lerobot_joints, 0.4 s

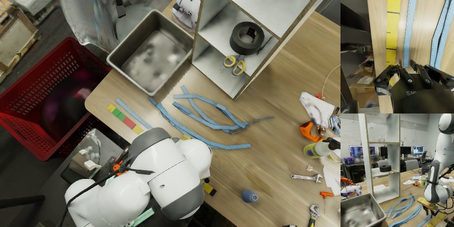R joints -18 34 -2 -149 -7 184 71, 371 -132 24, -2 -1 -100, 99 10 -3, 32. Camera 224 -94 1320, 19 15 -97, 64 -77 1
{"j1.pos": -17.7, "j2.pos": 34.4, "j3.pos": -2.5, "j4.pos": -148.6, "j5.pos": -6.8, "j6.pos": 183.7, "j7.pos": 71.0, "grip.pos": 40}

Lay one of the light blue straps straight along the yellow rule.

{"j1.pos": -18.6, "j2.pos": 37.9, "j3.pos": -1.8, "j4.pos": -147.2, "j5.pos": -7.7, "j6.pos": 186.8, "j7.pos": 69.9, "grip.pos": 40}
